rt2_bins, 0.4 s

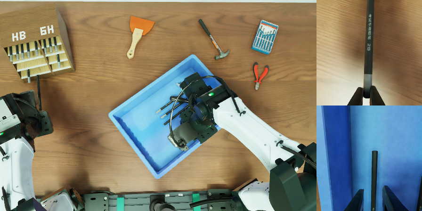R 208 -103 79, -9 11 -99, 81 58 -1, 17. L 256 358 85, 44 11 -89, 24 -97 0, 7. Camera 30 30 885, 32 -4 -95, -3 -100 3

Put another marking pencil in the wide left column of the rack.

0 128 128 120 128 128 128 211 140 130 128 124 131 133 255
